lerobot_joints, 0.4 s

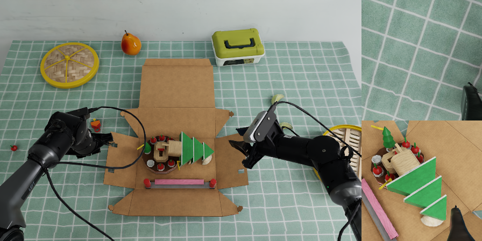R joints 1 73 -48 57 48 -84, 301 -154 196, 46 64 -62, 81 -59 -1, 35. L joints -13 88 -61 7 58 -34, 304 251 105, 16 7 -99, 31 -95 -1, 11. Camera 0 -3 851, 47 0 -88, 0 -100 0
{"right_j1.pos": 1.1, "right_j2.pos": 72.9, "right_j3.pos": -47.6, "right_j4.pos": 56.7, "right_j5.pos": 48.1, "right_j6.pos": -84.4, "right_grip.pos": 35, "left_j1.pos": -13.1, "left_j2.pos": 87.6, "left_j3.pos": -60.9, "left_j4.pos": 6.8, "left_j5.pos": 58.2, "left_j6.pos": -34.2, "left_grip.pos": 11}

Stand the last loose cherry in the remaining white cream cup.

{"right_j1.pos": 1.1, "right_j2.pos": 72.9, "right_j3.pos": -47.6, "right_j4.pos": 56.7, "right_j5.pos": 48.1, "right_j6.pos": -84.4, "right_grip.pos": 35, "left_j1.pos": -2.1, "left_j2.pos": 89.0, "left_j3.pos": -60.8, "left_j4.pos": 6.1, "left_j5.pos": 56.0, "left_j6.pos": -28.6, "left_grip.pos": 15}
